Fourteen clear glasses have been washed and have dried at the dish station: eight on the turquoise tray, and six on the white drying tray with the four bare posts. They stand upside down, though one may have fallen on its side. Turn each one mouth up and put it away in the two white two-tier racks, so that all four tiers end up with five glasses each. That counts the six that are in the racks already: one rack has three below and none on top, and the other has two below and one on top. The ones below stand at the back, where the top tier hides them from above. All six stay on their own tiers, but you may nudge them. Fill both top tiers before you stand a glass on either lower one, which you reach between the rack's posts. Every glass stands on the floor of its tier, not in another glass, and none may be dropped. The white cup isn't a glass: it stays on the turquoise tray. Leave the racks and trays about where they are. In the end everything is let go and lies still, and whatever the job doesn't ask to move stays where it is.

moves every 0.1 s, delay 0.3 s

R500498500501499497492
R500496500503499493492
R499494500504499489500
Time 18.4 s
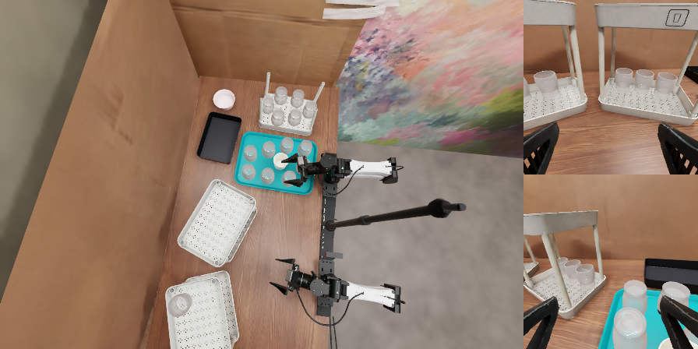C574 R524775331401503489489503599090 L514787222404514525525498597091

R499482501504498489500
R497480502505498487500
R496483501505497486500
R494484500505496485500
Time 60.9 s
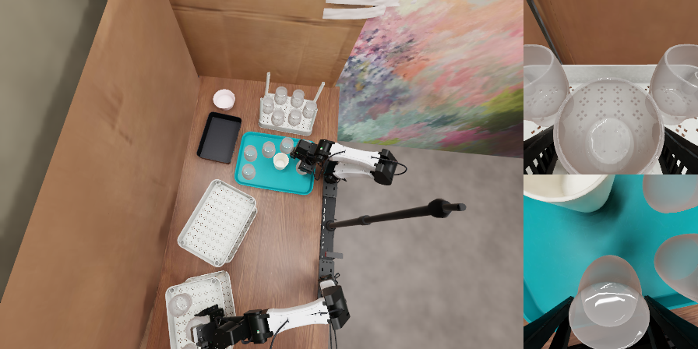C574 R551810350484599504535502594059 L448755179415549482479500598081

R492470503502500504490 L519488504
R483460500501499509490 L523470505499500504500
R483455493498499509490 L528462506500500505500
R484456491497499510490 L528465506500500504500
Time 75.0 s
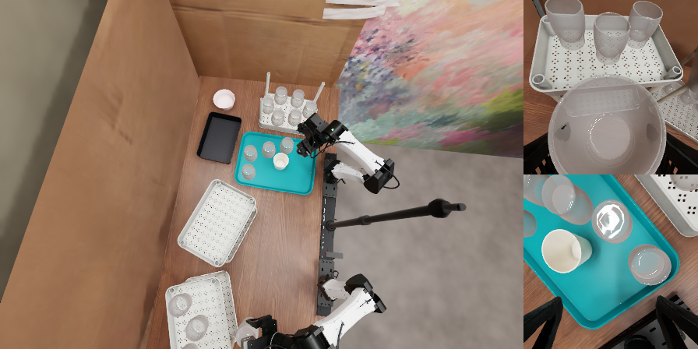C574 R549784365470595508573517566082 L492740179424565502494489599070

R518515511500500488500 L495494485494502504490
R513517507499500491500 L493493489496502504490
R509518504498500493500 L492491493496502504490
R508521501497501494500 L491491494497501503490
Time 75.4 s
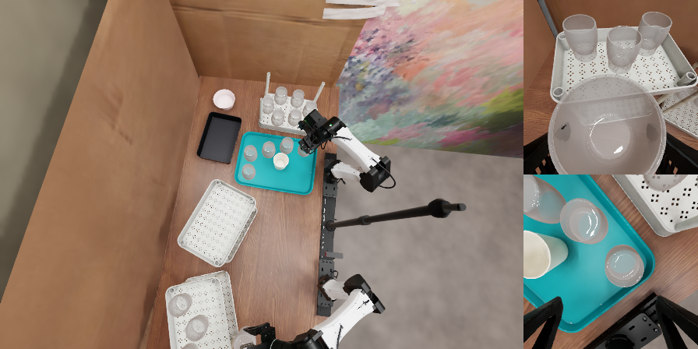C574 R554787371481597512575507566082 L490739172421561498494497600070

R509524498496501493500 L491490494497501503490
R510526496495501493500 L491487493497500504490
R511528495494501493500 L491483493496500505490
R511526494494501493500 L492480494496500505490
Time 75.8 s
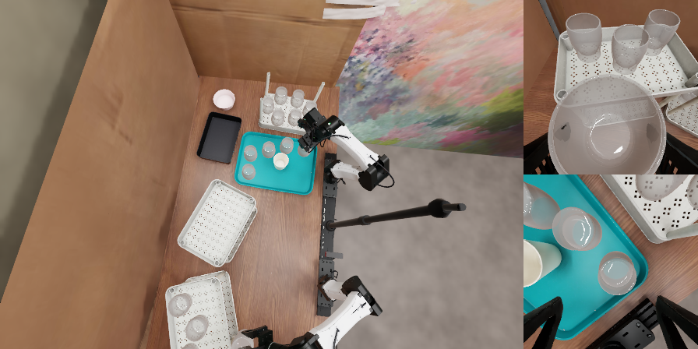C574 R553788374481597516574504567082 L488741170422562498495497600070

R512524493494501493500 L494479495495500505490
R512521492494502493500 L496479496495500506490
R513520492494502493500 L497479497495500505490
R513520492494502493500 L497480497495500505490
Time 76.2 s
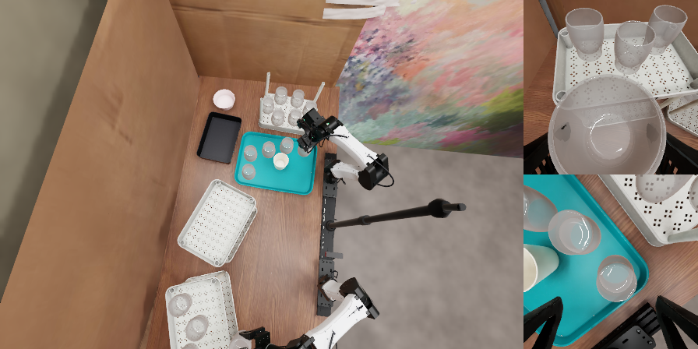C574 R553790375481597516574503567082 L486743169422563498495496600070

R512520492494501493500 L498480497496500505490
R510515494495501494500 L498484498497500504490
R507508497497501496500 L499490499498500503490
R504504498 L500494499
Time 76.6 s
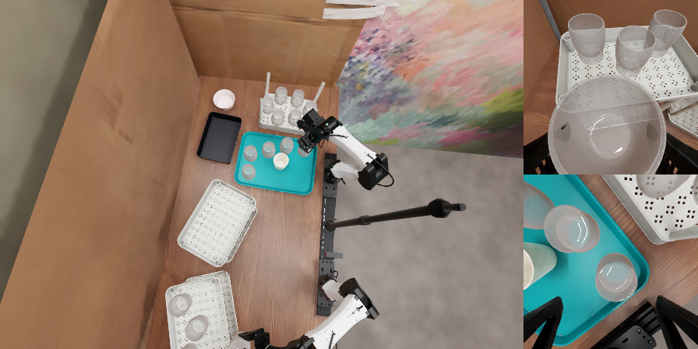C574 R554792374483598514574503567082 L486741168421562497494497600070

R503502498 L500497500
R501501498 L501498500
L501498500
hold
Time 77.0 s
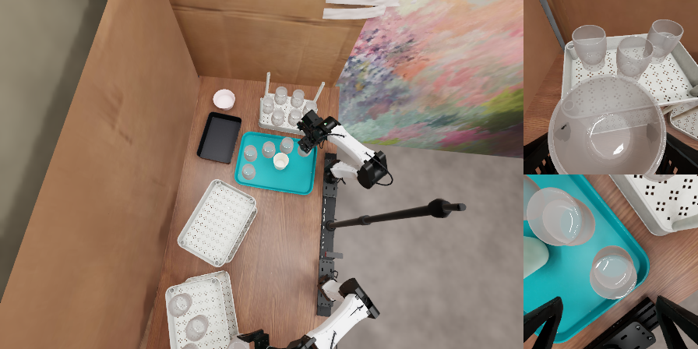C574 R556795374487598512575502566082 L485738168420560496494499600070

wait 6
R500507501 L491499498
R500513501499501500500 L481500496
R499515502 L468504492499501500490
R498514503 L458514491
R498509503 L467518492502499496490
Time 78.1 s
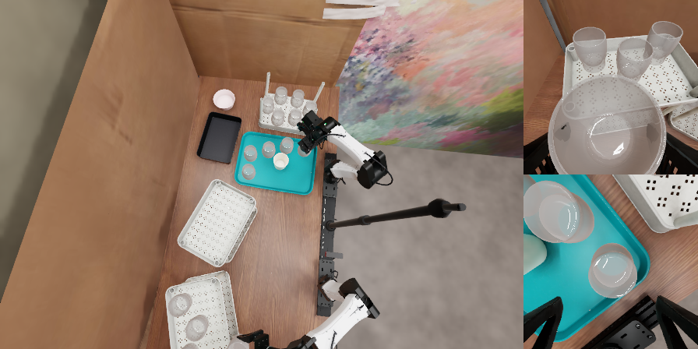C574 R556796373488599511575502566082 L485737168419558496495500600070

R498509503 L468521492502499496490
R498509504 L466519490502498498490
R498508503 L470515492
R499507503 L479530493503498496490
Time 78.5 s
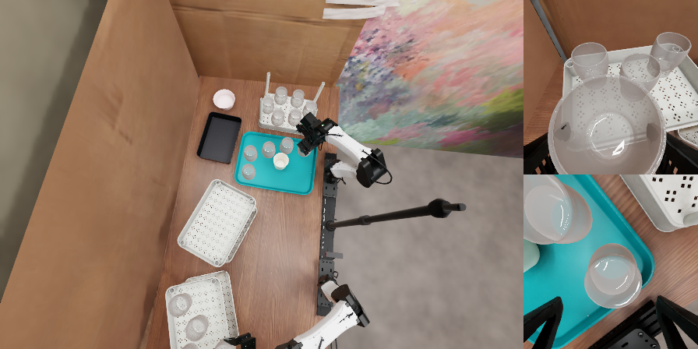C574 R556801373489599510575502566082 L474738165418558497497502600070

R498507504 L487541493504498494490
R498508504 L489549493504499493490
R498510503 L494558495506499491490
R498512503 L496557496505499492490
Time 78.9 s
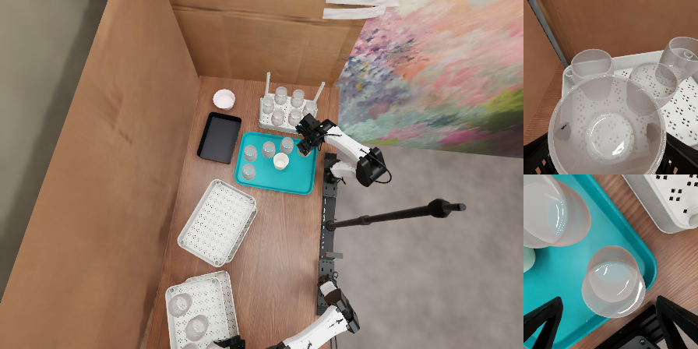C574 R556804374489599510575502566082 L465741163417556496497503600070

R498512504 L499545498504499494490
R498511504 L501533499503499496490
R498506504501501501500 L501521499502499497490
R498501503 L501515500502499497490
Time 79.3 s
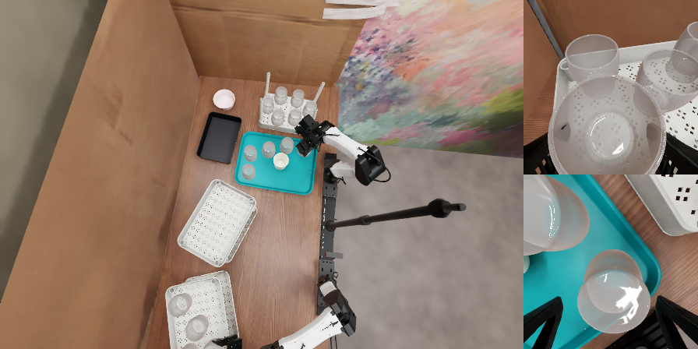C574 R555808374488599510575502566082 L463750161418557497497502600070

R498499504502501502485 L501513500502499497490
R498499504502501502485 L501513500502499497490
R498499503502501501493 L502513499502499497490
R499498503 L502513499502499497490
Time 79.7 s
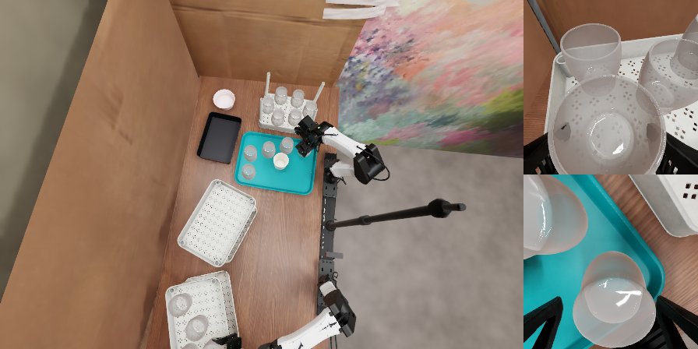C574 R555810375488599509575502566078 L462753161418557497497502600070

R499498503 L501513500502499497490
R498498503 L501513500502499497490
R499498502501500501473 L501511500502499497514
R499498501501500501474 L501508499501499498510
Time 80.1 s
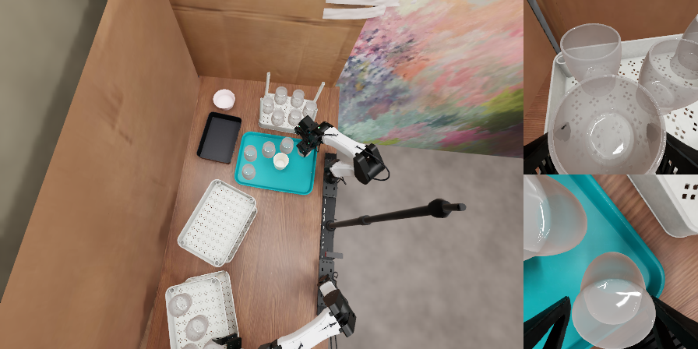C574 R555810375488599510575502566068 L462753161418557497497502600070

R499498501500500501483 L500506499501499498507
R499499500500500501483 L501507499
R498498500500500501483 L501507499
R499499500 L501507499
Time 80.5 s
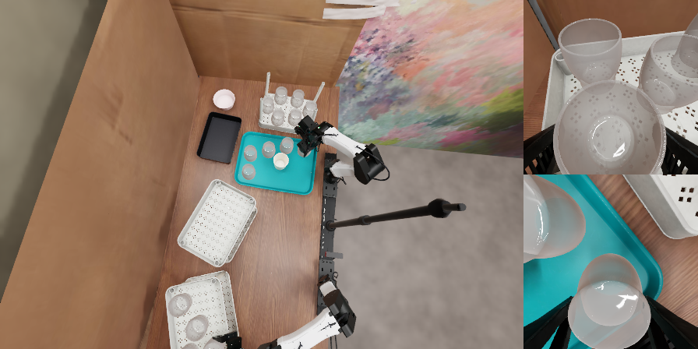C574 R555810375489599511575501566059 L462754161418558497497501600081

R497483503502500503490 L510494498500500500500
R495467506504500504490 L519480497499501502500
R491450502503500506490 L529467499498502503500
R484438501502500509490 L535452503497502505500
R481444489500501512490 L532453517500502504511
R479455479498501514490 L526460528503501503511
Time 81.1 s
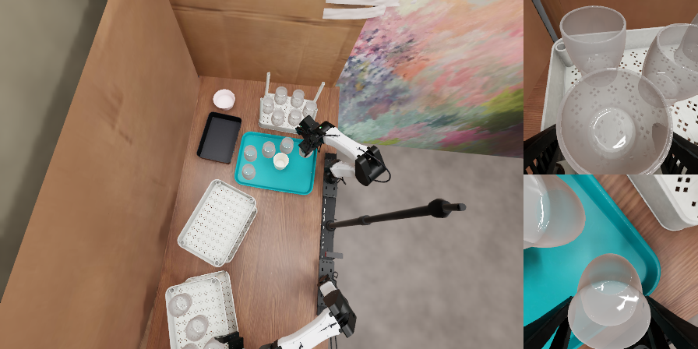C574 R557806374490599510576502565059 L466756160421561497495499600080

R480463471495501515490 L523472535506499500506
R477467467494502517490 L520479540509499498500
R475468466493503519490 L519483543511498496500
R476472468493503518490 L516483537509497497500
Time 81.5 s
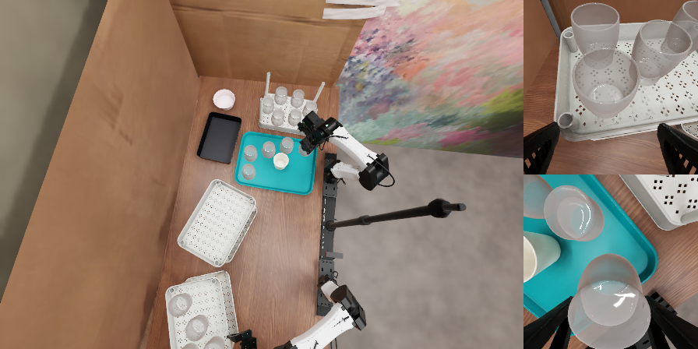C574 R554792369482598508576509564059 L477749164424564498493495600090

R477477469491503517490 L515483536509497497500
R477483468489503516490 L515482538510497497500
R479486468489502515490 L514482538509498497500
R479488467488502515490 L514481539509498497500
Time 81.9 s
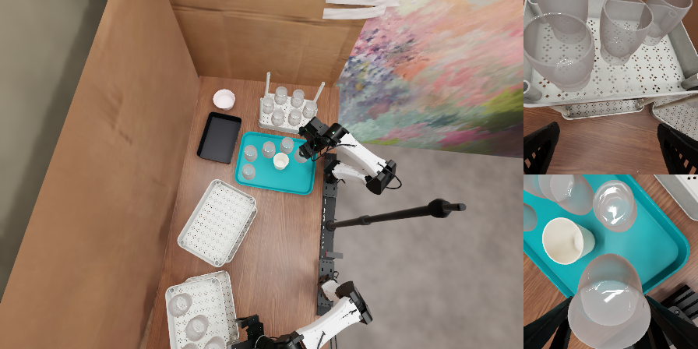C574 R550785359467594503575524562059 L484749177431572506491482598090

R481490466486501514490 L514482540510498497500
R482490468486501513490 L514482539510498497500
R482489468485500512490 L514482540510498497500
R482489467485499512490 L514481541511499496500
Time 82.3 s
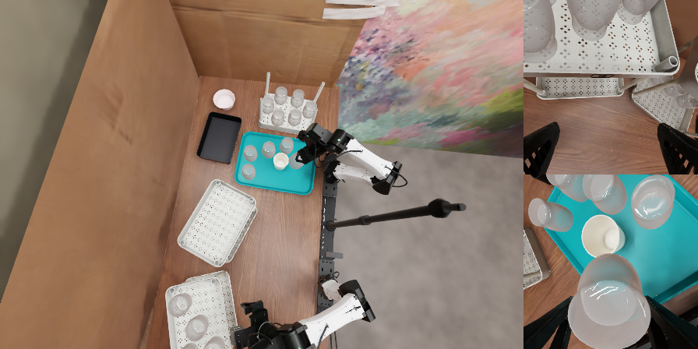C574 R544781350453588497570540559059 L489749190439578515487472595090

R483489467485498511490 L514482541511499496500
R484488467485498511490 L513482542513500496500
R485487467485498511490 L513483544514500495500
R486488468485498510490 L512482544515501495500
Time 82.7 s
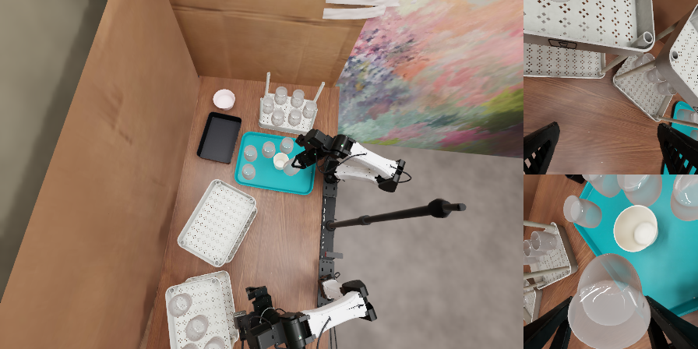C574 R538779342440579488563555555059 L493749203447582524483463591090

R487488468484497509490 L512483546515501493500
R486487467484496508490 L512485547516501491500
R488487469485496508490 L510487544515501491500
R488487470485497508490 L511488543515501490500
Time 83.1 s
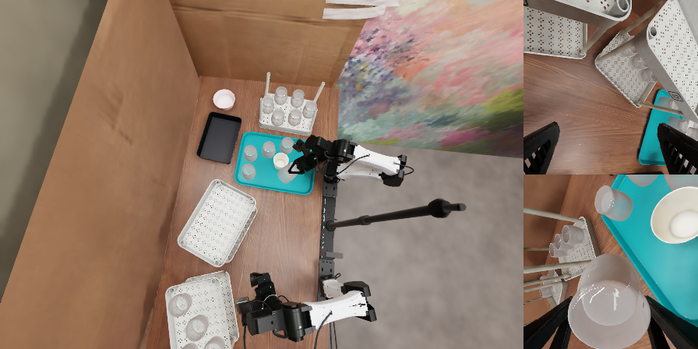C574 R533775334430568478553569550059 L498747216456583534479454586090

R488486471485498508490 L513486544515501489500
R489487475487499507490 L513485540514501490500
R490486475487499507490 L513484541515500490500
R489484474486499508490 L515483542515501489500
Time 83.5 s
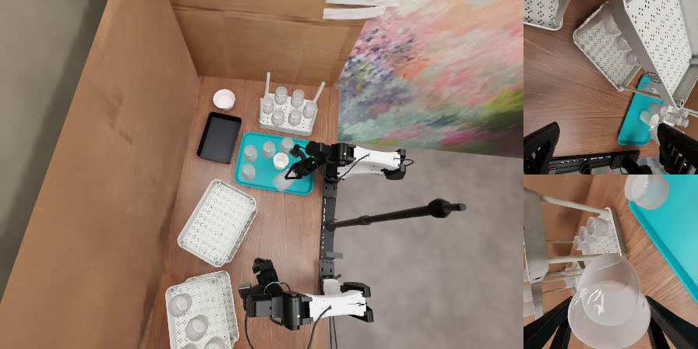C574 R528772325424556467541581542059 L502745229467583545474446580090

R491486478488499507490 L514484538514501489500
R492485478487500506490 L515483539514501488500
R492482476485500508490 L517483541515501487500
R494483479487500507490 L515483536513501489500
